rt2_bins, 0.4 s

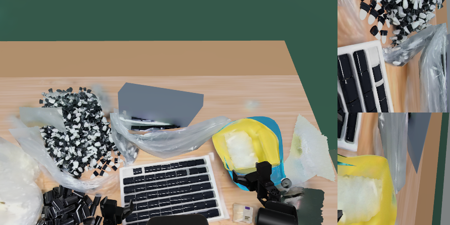R 361 -329 253, 79 22 -57, 27 -96 -1, 107. L 262 235 120, 82 -10 -57, -14 -99 -3, 107. Camera 70 32 1251, 50 -3 -87, -2 -100 2

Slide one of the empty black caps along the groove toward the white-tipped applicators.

0 128 128 128 128 128 128 0 150 103 122 130 135 91 118
